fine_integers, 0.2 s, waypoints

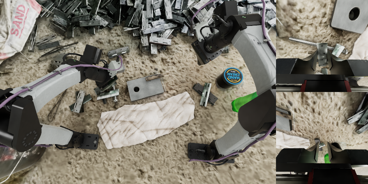R 396 -243 130, 21 18 -96, 64 -77 0, 31. L 290 192 31, 18 -41 -89, -87 -50 6, 36. Camera 57 -3 716, 28 6 -96, 8 -100 -4
39603,-24259,13041,-28386,-10245,-3978,3127,28985,19245,3080,24420,-13919,5375,3645

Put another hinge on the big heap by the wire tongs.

39592,-24231,12967,-28378,-10229,-3975,3099,27017,21258,8450,24440,-13914,5337,0
